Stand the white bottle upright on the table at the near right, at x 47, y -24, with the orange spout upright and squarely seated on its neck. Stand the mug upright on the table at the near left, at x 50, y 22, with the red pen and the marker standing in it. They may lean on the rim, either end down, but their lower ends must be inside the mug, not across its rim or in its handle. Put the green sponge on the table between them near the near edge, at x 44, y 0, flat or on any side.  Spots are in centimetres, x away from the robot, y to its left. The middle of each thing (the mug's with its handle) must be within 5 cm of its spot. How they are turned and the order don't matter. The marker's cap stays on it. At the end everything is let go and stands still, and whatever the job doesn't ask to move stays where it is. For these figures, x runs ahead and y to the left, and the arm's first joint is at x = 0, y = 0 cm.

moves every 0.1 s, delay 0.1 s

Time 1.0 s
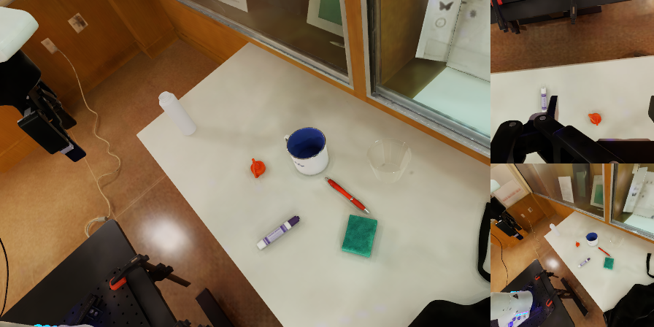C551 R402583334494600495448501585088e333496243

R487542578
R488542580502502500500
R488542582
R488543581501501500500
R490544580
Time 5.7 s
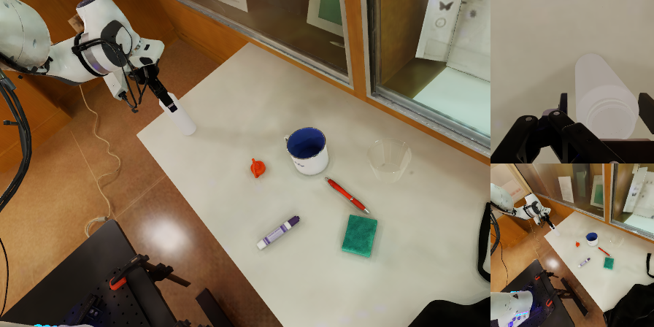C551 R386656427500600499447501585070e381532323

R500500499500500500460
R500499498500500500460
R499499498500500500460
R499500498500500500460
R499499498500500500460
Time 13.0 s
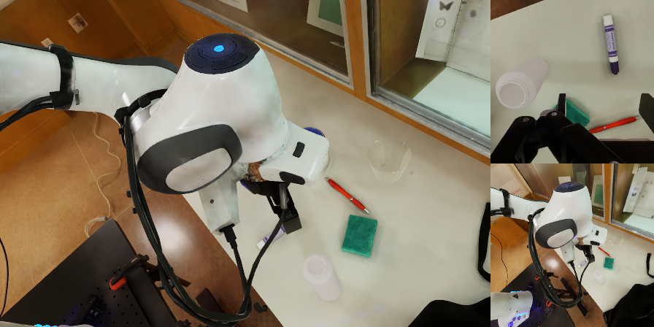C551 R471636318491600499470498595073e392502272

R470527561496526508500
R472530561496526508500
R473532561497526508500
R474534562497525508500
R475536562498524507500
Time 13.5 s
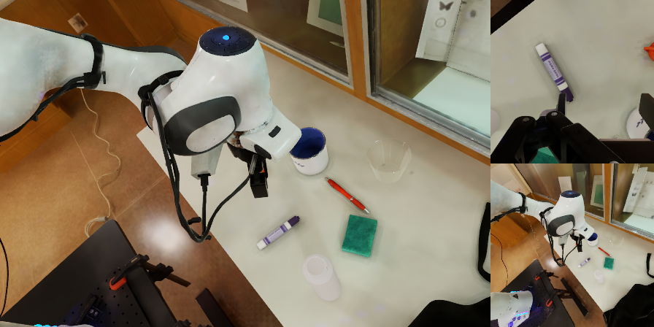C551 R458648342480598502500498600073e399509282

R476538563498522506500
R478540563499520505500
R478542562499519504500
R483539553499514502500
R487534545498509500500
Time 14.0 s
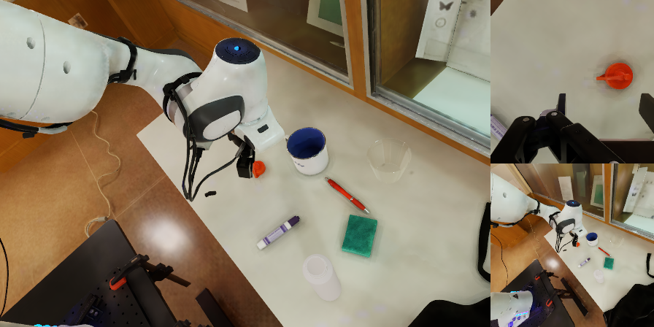C551 R448664365472596508523499597073e406521294

R493524531498506499500
R498515520498505499500
R502506511498504498500
R504499505498503498500
R503496502498503498500
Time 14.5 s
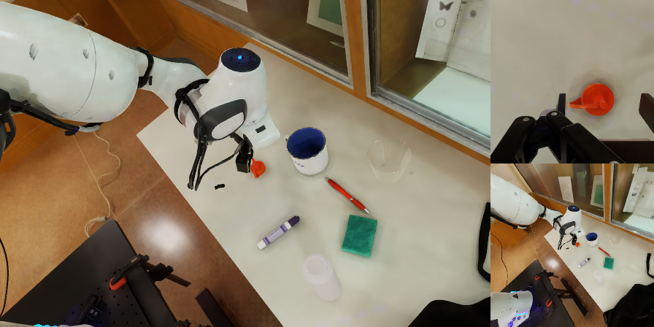C551 R444673374471595509527499596073e409529301

R502495501498503498500
R501495500498503498500
R501495500498503498500
R501495499498502498500
R501496499
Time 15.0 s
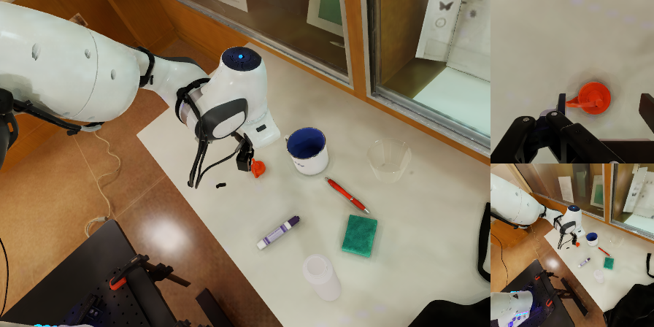C551 R445673375472595509529500596073e409530301

R501496497
R501496497
R500497496
R499498496
R498499496
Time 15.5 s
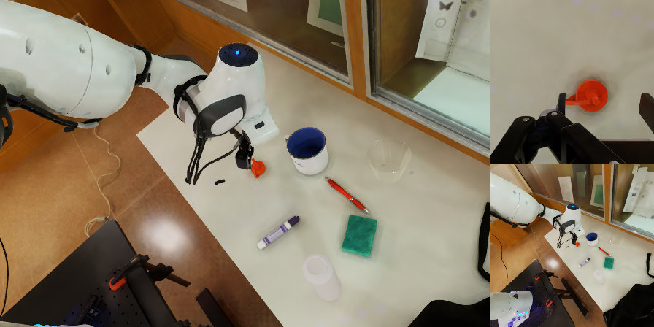C551 R445672376473596508530500595073e408529302

R497500496
R498500497
R499500498
hold
hold
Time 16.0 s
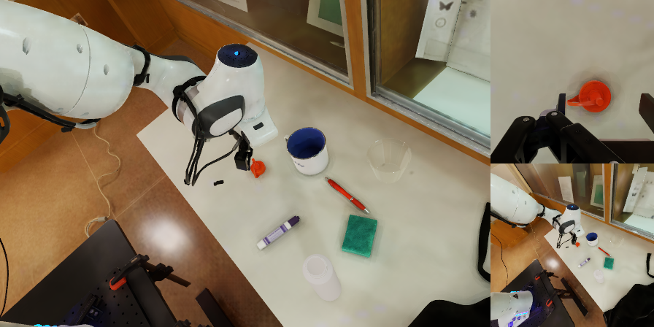C551 R445672375473596508530500595073e407529302

hold
R500500499500490500500
R500500499500480500500
R500500500501462501500
R499500502500448502500
R501500505500436503500
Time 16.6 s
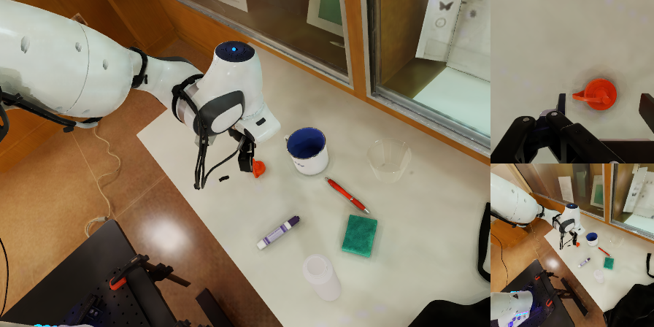C551 R445672373474597501507501600073e407529302

R502503508500430503500
R503507509501427504500
R503509509500426504500
R503509508500434504500
R503508507499443504500
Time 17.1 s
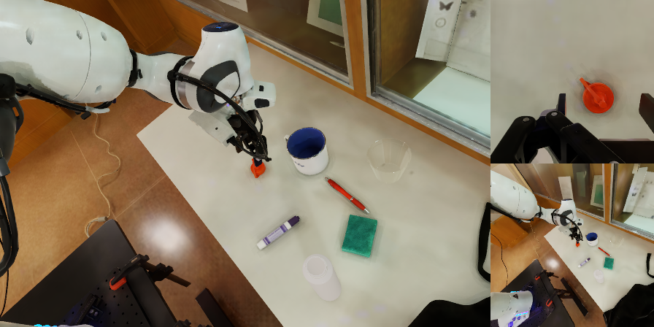C551 R445670372484597479427503568073e407531305

R503507506499459504500
R503506505500472504500
R503506505500483504500
R503505505500491503500
R502506505500495503500
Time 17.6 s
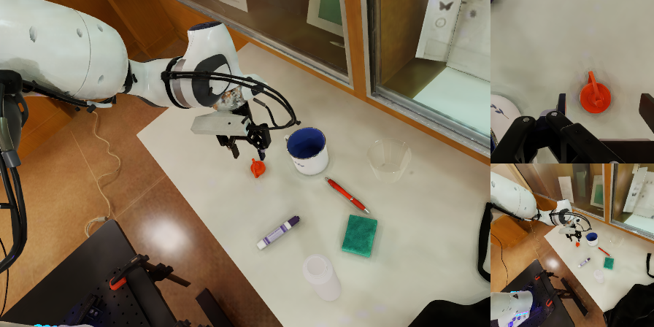C551 R445671373494596474405502531073e406532307

R501506505500497503500
R501506505500497503500
R501506505500497503500
R501505505500498503500
R501504505
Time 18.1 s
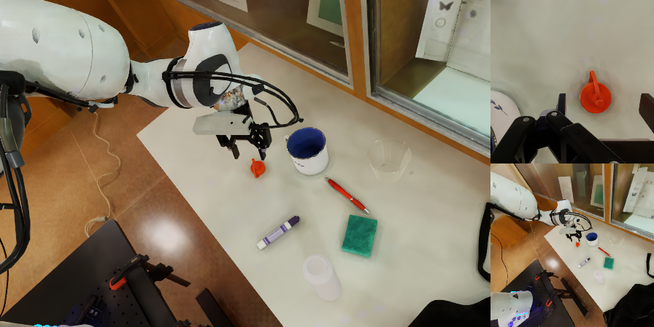C551 R445671373494596473404501528073e406533307

R501502503
hold
hold
hold
R498499499
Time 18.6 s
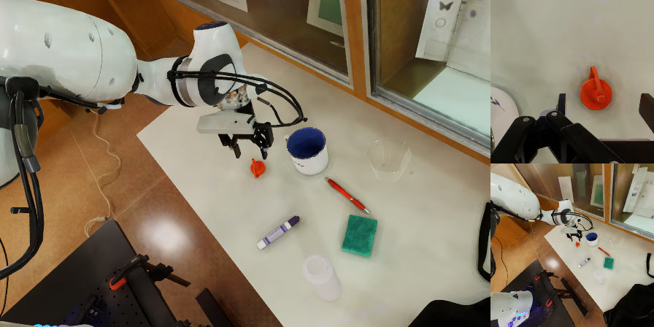C551 R446673374492596473404500527073e407535308

R498499499
R498499499
R498499499
R499499499
R499499499
R499499499
R499499499
R499499499
R499499499
R499499499
R499499499
R499499499
R499509499
R499518499
R499528499
R501536501
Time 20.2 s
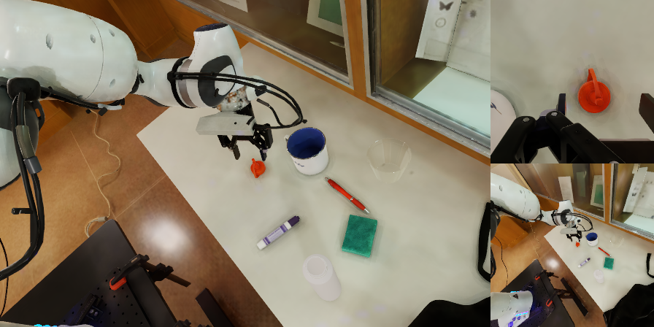C551 R445674373491596473404499527073e408536308

R504536503
R506533506
R508525508501500497500
R510519510501500496500
R510514510502500496495
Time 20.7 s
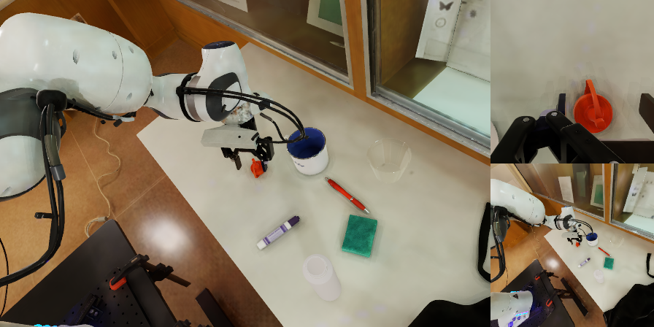C551 R443683371489595472404497528073e409540309

R511511510502500496495
R510509509502500496490
R510509508501500496494
R510509508501500496490
R510509508501500496495
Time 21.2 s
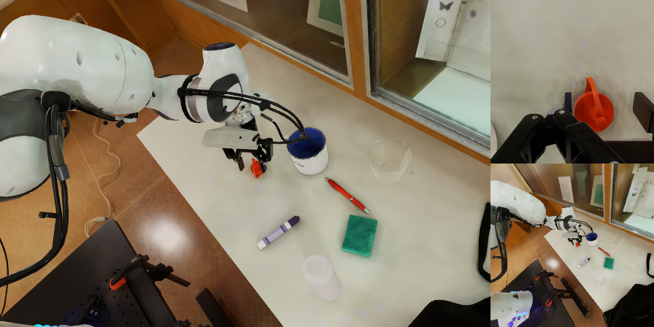C551 R443684372489595472404497528063e409542310

R508508507501500497490
R505506505501500498495
R503503503500500499460
R502500501500500499460
R501499500500500499460
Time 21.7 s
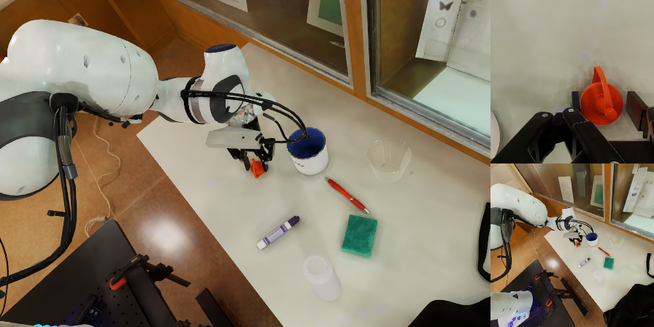C551 R445686374492596473404500527046e409544311

R500499499500500500460
R499499498500500500460
R499499498500500500460
R499489498
R499479498
R502466489501504500490
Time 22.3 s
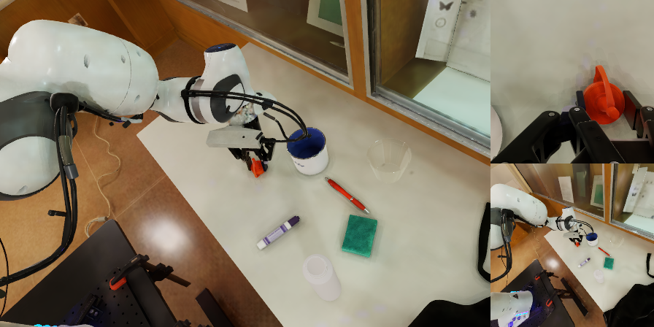C551 R446686374493596473404500527042e409543311

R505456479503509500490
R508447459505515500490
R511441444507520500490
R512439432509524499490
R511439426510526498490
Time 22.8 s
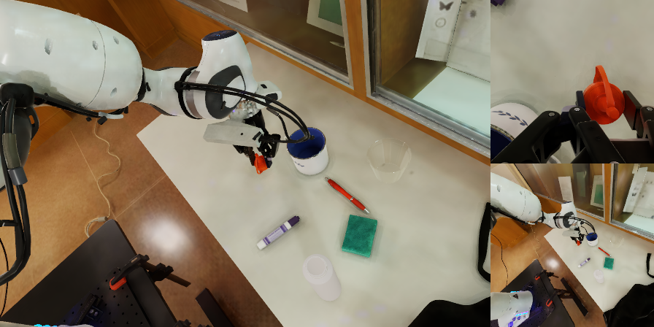C551 R453673367493598479409502540041e408532303

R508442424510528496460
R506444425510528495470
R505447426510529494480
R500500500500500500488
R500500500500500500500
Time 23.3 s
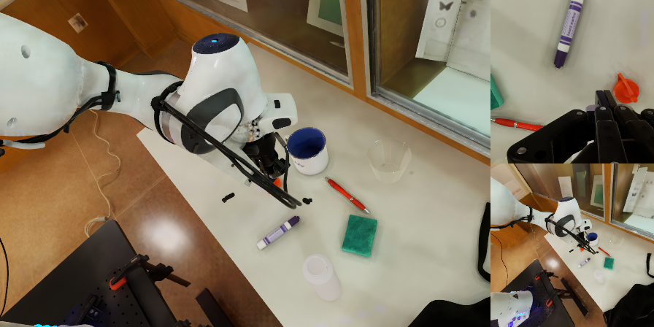C551 R464655343496600492426502568002e403513286

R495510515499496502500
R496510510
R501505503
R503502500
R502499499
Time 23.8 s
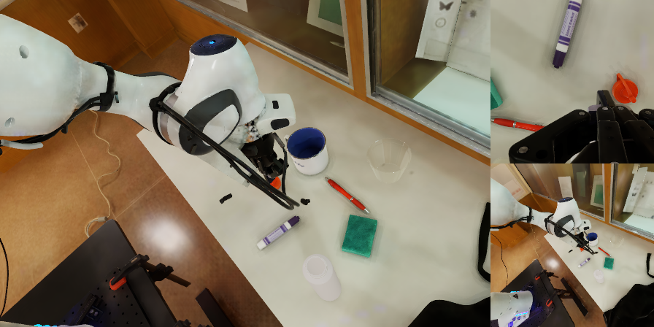C551 R463656345496600492425502567000e403513286

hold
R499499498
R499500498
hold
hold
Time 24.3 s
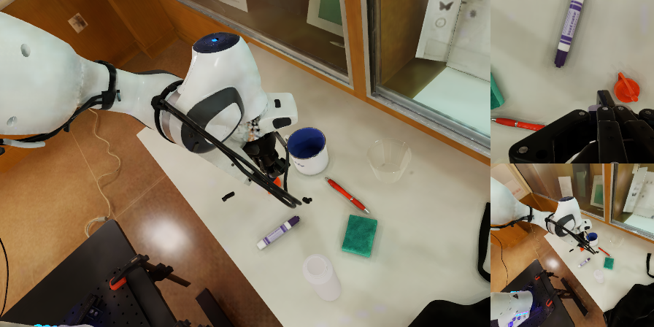C551 R463656345495600492426502567000e403513286

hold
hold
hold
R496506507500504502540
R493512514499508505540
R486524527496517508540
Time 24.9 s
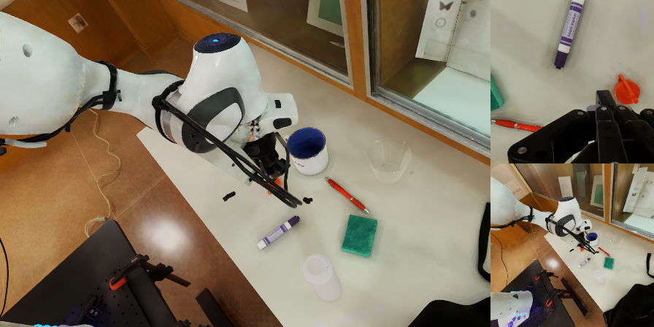C551 R463657345494599491426502567007e404515287

R481534539493525511540
R479539544493526512540
R481540546494524511540
R487533535496518507534
R493525525498512504524
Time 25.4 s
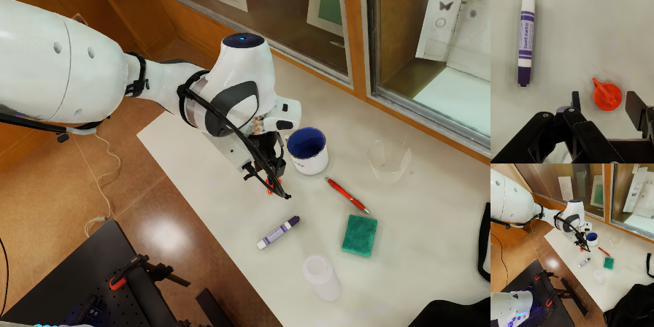C551 R456667355480597486442500582054e409525295

R497514515499508502515
R498505509499506501505
R498500507499505501500
R497498506500505501500
R496498505500505501500
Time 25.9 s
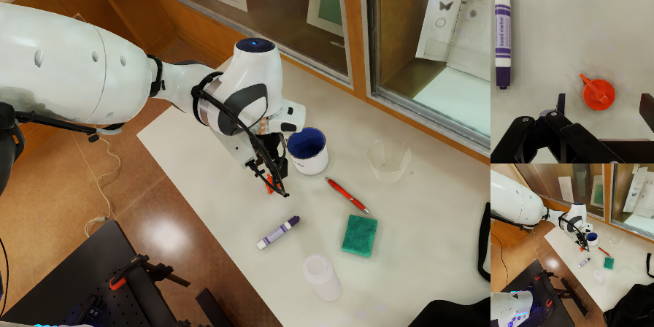C551 R456672359477596486447500585074e412531298

R495500504500504501500
R495500503499503500500
R497500502
hold
hold
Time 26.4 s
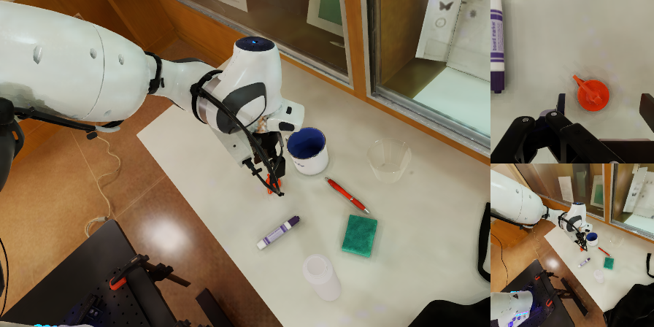C551 R455672360476596486450500586074e412531299

R501499498
R501499498
hold
hold
hold
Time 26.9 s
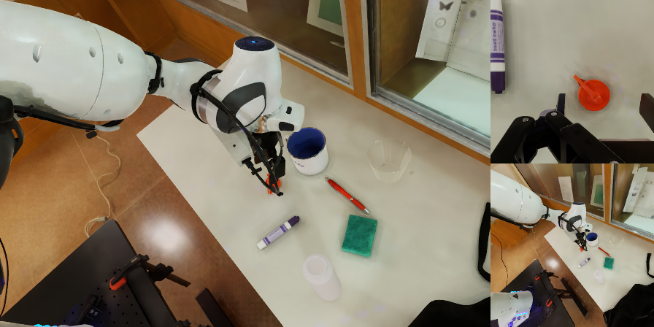C551 R455672360476596486450500587074e411532300

hold
R500508499
R500518499
R501528499
R502536500
R504536503
R505534505
R506526506
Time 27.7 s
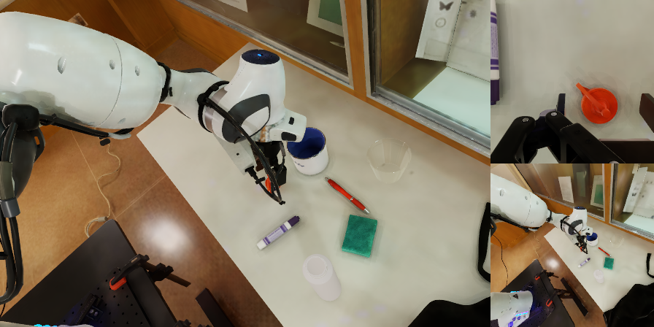C551 R454679358474595485451500587074e413535301

R507519506502499498500
R507513506502499498495
R507509505502499498495
R506507504502498498490
R505507504502498498494
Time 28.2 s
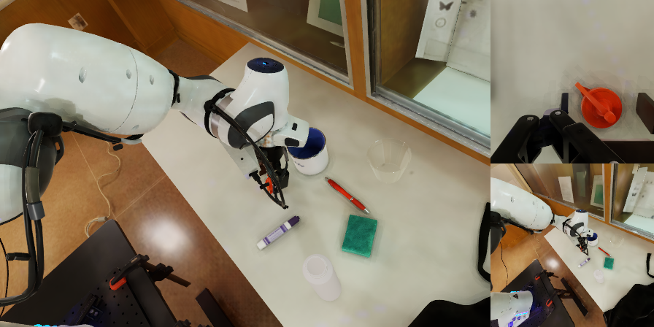C551 R454684359474595485451500587068e415539302

R505507503502498498489
R504507503502498498495
R504507502501498498490
R503505501501498499495
R503503501500499499460
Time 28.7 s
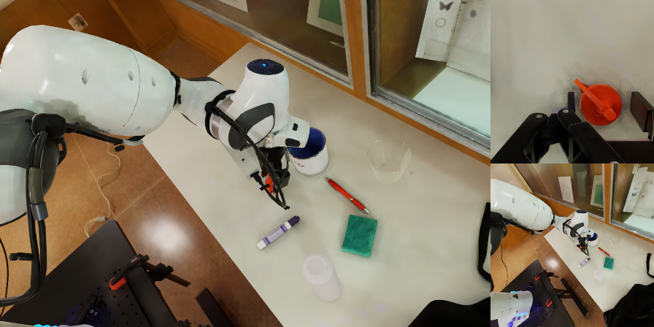C551 R455685360475596487451499587055e415540302

R502500500500499499460
R502499500500499499460
R501499499500499499460
R500499499499500500460
R500499498499500500460
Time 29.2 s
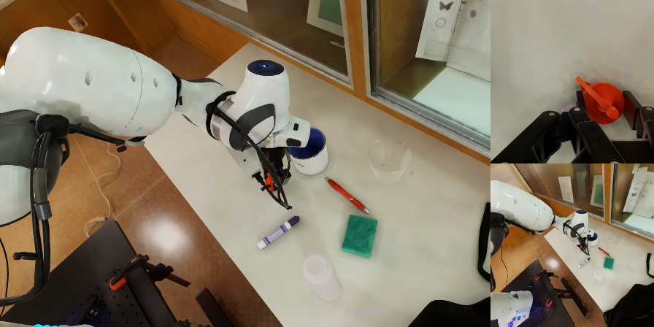C551 R455686360476596487450499586041e415540302

R499489498499500500460
R499479498
R501464492500502499490
R502450484501503497490
R504437466502505495490
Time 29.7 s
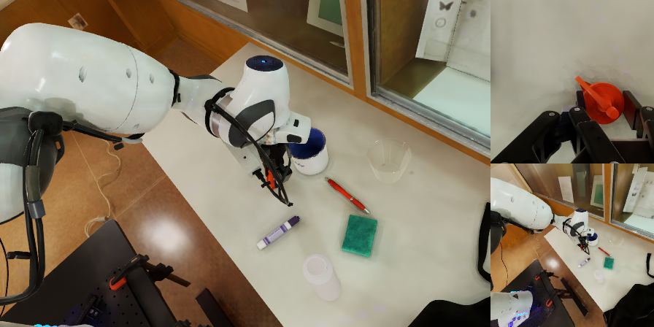C551 R457682361478597488450499586041e414537301

R505429450503507494490
R506428437505509492490
R505431430506510491490
R503436427507510491490
R502440427507510490490
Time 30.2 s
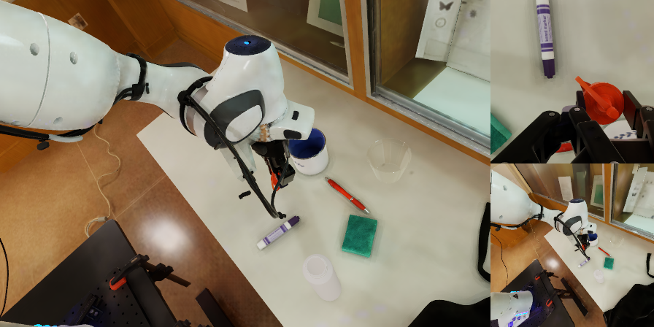C551 R466660346488599493456501590041e406519290

R502443427507510490490
R502446427507510489490
R504449426507509489490
R505452426506509490490
R506459425506508490490
